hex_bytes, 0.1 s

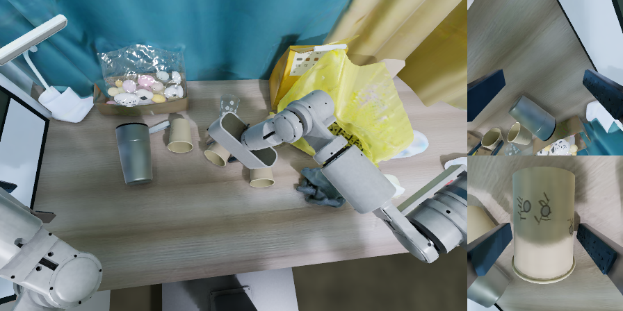R 27 667 237, -32 93 18, 78 37 -51, 77. L -362 526 64, -1 100 2, -83 -2 56, 94. Camera 704, 9 94 32, 100 -10 0

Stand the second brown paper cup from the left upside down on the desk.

8008008008008008003DF800800800800800800000
